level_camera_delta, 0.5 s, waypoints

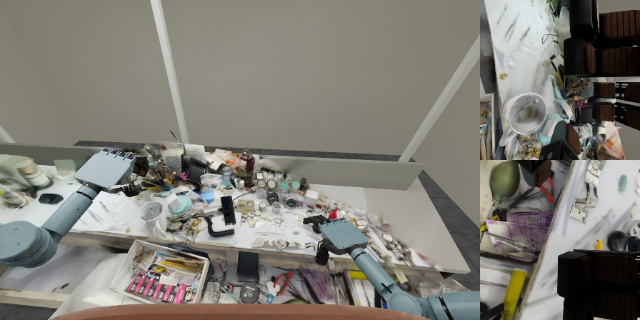R 282 687 353, -7 98 -16, -21 -17 -96, 131, tips -77 -47 122, -119 -195 100, -94 -207 96, -14 -82 62, 5 -92 53. L -328 447 453, -3 97 25, -11 -25 96, 36, tips -73 78 104, -75 122 111, -53 135 111, -12 83 62, 8 92 53. Base. Camera 698, 0 63 78, 100 1 0

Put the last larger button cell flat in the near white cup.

R502503499500500500499t500500500i500500500m500501501r500500500l500500500 L500500500500500500501t500500500i500499500r500500500 B500500500
